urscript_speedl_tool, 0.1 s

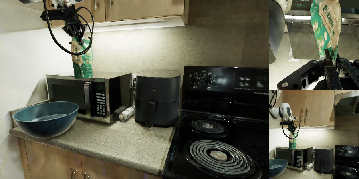R -271 -62 819, 16 84 51, -95 -1 31, 9. Camera 406, 0 22 98, 100 0 0

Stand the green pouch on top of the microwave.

speedl(in_tool([-0.162, 0.160, 0.124, 0.04, -0.01, 0.06]), a=5)
rq_move(254)
